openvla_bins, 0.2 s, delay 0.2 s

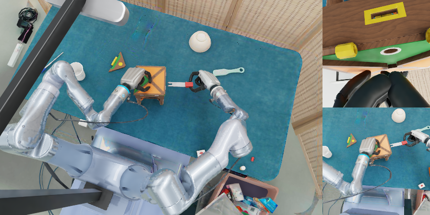R 133 -104 1185, -88 15 45, 0 -95 32, 21, tips -20 91 115, -41 108 143, -39 76 93, -50 75 74, -64 75 60. L -50 -100 1137, 76 29 58, 21 -96 19, 14, tips 9 96 116, 33 107 145, 30 72 85, 43 78 70, 57 75 56. Camera 1224, 0 -30 -95

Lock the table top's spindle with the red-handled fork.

124 128 128 128 128 128 0 128 128 128 128 128 128 128 128 128 128 128 128 128 128 128 128 128 128 128 128 128 36 128 128 128 128 128 128 128 128 128 128 128 128 128 128 128
